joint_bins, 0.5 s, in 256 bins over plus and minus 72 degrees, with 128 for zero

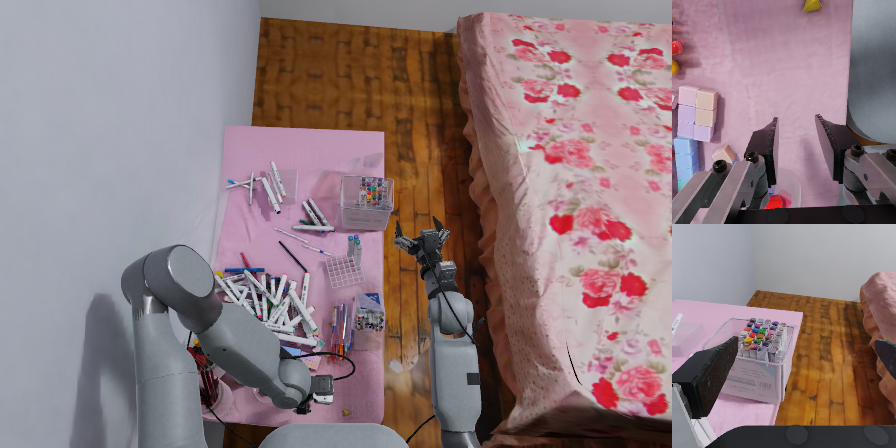R joints -57 80 32 97 7 -25 -10, 663 -217 283, 96 14 -26, 15 -99 1, 100. L joints -35 -77 120 -121 -91 28 -21, 222 73 81, 0 -5 -100, -100 1 0, 28. Camera 77 -4 1336, 47 0 -88, 1 -100 0

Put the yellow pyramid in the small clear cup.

128 128 128 128 128 128 128 255 148 120 115 138 120 128 114 70
